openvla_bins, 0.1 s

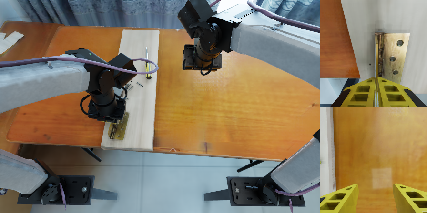R 118 -133 585, 2 4 100, 100 3 -2, 44. L -155 42 587, -7 49 87, 99 15 0, 2. Camera 620, 0 -46 -89

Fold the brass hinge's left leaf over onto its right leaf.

128 128 128 128 128 128 118 130 128 128 128 116 133 0
